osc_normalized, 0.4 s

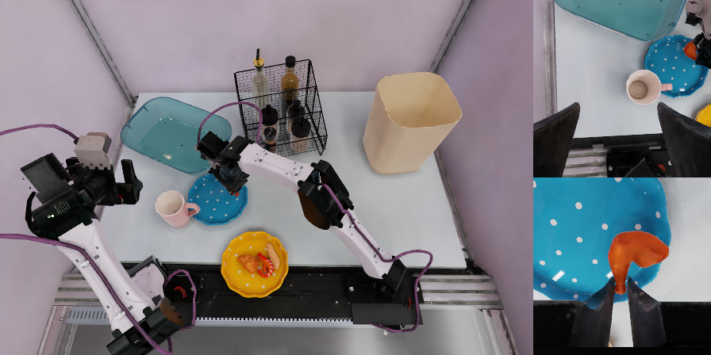R 294 121 55, 24 25 -94, 72 -70 -1, 13. L 186 354 290, 81 -7 -58, -8 -100 1, 86. Camera -198 -23 943, 52 4 -86, 1 -100 -4

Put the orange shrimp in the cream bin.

[0.134, -0.335, 0.264, -0.040, -0.075, -0.245, 1.00, 0.000, 0.000, 0.000, 0.000, 0.000, 0.000, -1.00]
